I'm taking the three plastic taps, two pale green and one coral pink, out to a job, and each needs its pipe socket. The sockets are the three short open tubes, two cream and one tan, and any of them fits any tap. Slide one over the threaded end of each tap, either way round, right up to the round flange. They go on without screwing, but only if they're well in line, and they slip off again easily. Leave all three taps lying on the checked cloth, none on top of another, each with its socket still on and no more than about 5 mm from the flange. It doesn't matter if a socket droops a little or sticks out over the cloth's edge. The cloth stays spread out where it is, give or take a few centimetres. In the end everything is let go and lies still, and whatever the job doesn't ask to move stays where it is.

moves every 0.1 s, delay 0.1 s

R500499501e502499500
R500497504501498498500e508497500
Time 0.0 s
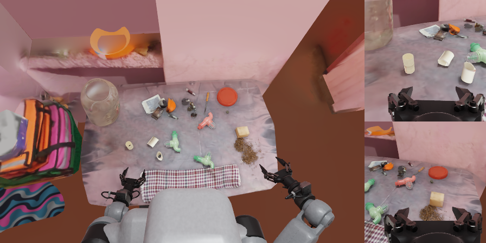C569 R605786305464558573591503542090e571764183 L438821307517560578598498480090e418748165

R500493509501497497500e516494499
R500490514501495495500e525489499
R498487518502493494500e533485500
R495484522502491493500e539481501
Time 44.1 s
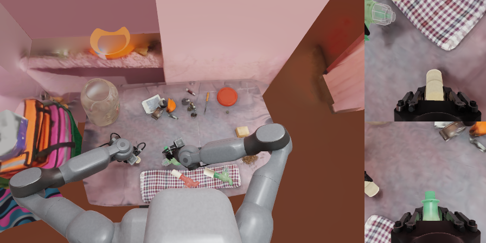C569 R485822322461590522582522553032e585706309 L437824322502600504430504429035e365717269

R492495467500484500490 L509499482491491489490
R491497466500484500490 L510499481490491489490
R490498466500484500490 L511499482490492488490e495504485
R490500465500484500490 L510500482490492488490e495504484
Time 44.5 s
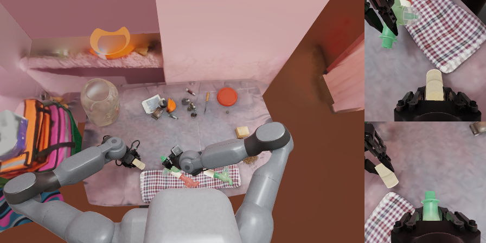C569 R482821310457589513568522570032e584703309 L442823313520597491440505420035e362717263

R490502465500484500490 L511501481490491488490
R490506464500484500490 L511501481491491488490
R490508466500486500490e482499508 L509502482492492490490
R494507475499490500490e485499506 L506502488494495494490
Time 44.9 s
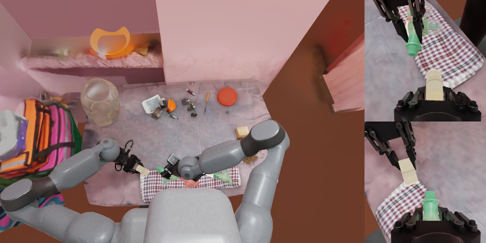C569 R479822298455589504551522583032e580703311 L447823304539590480451502413035e360717258

R495508481500492500490 L506502491496496495490
R495510486501493500490 L506501492496496494490
R496511485500494500490 L504502491496497495490
R497509488499495499490 L503502495497497497490
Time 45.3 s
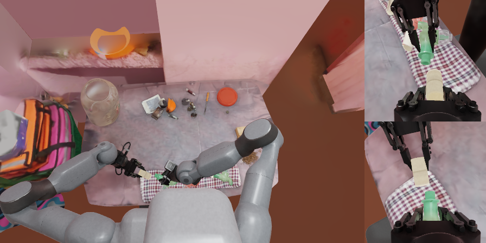C569 R476826291455589498540522589032e575704313 L451824299548584476457499410035e360718256

R498507492499496499490 L503501496498498498490
R498506495500497500490 L502501497499498498490
R499507495 L502501498
R499506495500498500490 L501501498499499498490
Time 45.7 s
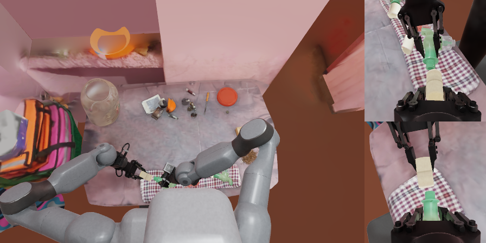C569 R475828289455589496536522590032e573705314 L452824298551582475459498409035e360718255

R499506496 L503501498
R499506497500498500490 L502502498499498499490
R499506496 L502501498499498498490
R500504498500498500490e503507498 L501501498
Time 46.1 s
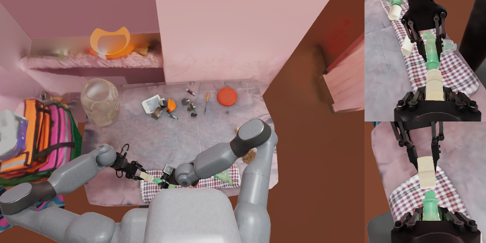C569 R475830288455589495534522591032e572706314 L453824296553581475460498408035e360718255

R500502498e504506498
hold
hold
hold
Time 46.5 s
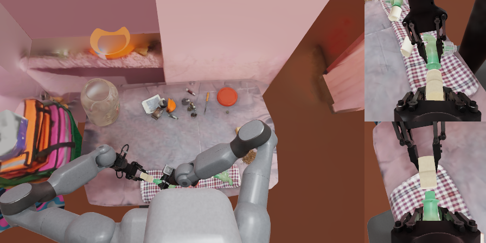C569 R475831287456589494533522592032e572708314 L453825296554580475460498408035e360718255

hold
R501500501 L501500501
R502500501500501499490 L502500501
L505501499
L508502498
L507504497
L504505498
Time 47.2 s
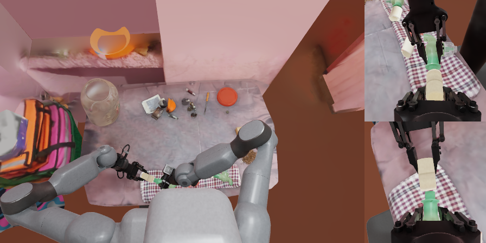C569 R475831288456590495534522592032e572708313 L455825296554580475461498408035e360719255

Re504504498 L502507499
Re504505498 L502508500
L502508499499500499490
L502508499498500497490
